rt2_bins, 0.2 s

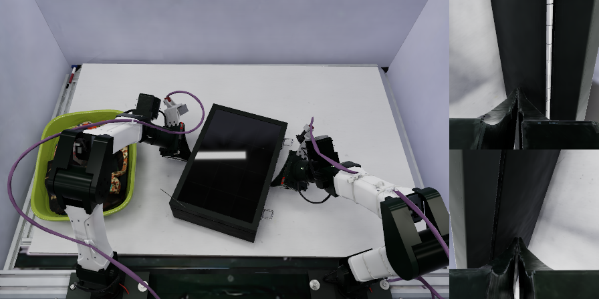R 273 -134 56, 43 52 -74, -7 -80 -60, 0. L 361 111 48, 16 -71 -69, -32 -70 64, 0. Camera -162 12 949, 52 0 -85, -1 -100 0

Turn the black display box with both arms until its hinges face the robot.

0 134 128 130 132 126 148 253 122 128 131 125 124 128 255
